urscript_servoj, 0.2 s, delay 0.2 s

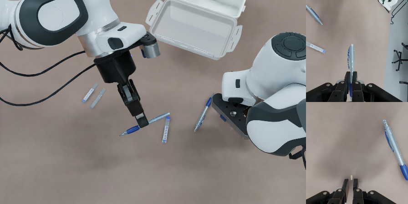R joints 56 12 -12 -151 12 161 -95, 316 -252 15, 0 0 -100, 79 62 -1, 12. L joints 14 46 -68 -118 -4 131 26, 259 15 157, -61 -38 -70, -70 -16 70, 8. Camera 0 -3 799, 43 -1 -90, 0 -100 1
servoj([0.9714, 0.2011, -0.2010, -2.6368, 0.2049, 2.8167, -1.6658]) # right
rq_move(219) # right
servoj([0.2472, 0.8100, -1.1821, -2.0656, -0.0742, 2.2812, 0.4455]) # left
rq_move(232) # left

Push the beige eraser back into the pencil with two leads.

servoj([0.9674, 0.2086, -0.1934, -2.6345, 0.2102, 2.8236, -1.6663]) # right
rq_move(240) # left
